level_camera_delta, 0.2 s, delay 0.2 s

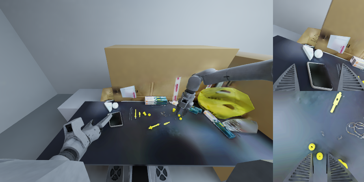R 386 554 468, 0 100 0, -72 0 69, 37. L -221 426 324, 4 39 92, 93 -34 11, 119. Base. Camera 578, 0 55 83, 100 -1 0

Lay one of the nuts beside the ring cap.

R500503500500500500470 L500500500500500500499 B500500500
